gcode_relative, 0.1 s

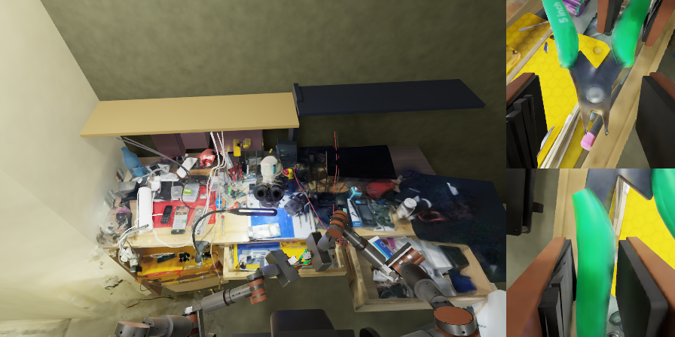R 374 -164 46, -3 21 -98, 99 15 0, 17. L 364 -98 49, 37 -67 -64, -88 -48 0, 38. Camera -44 72 1226, 64 1 -77, -3 -100 -3

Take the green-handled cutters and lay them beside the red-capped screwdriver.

T1 G91 G1 X0.0 Y0.0 Z0.0 A0.0 B0.0 C0.0 S0.0
T2 G91 G1 X2.4 Y-2.0 Z-0.6 A0.0 B0.0 C0.0 S38.0
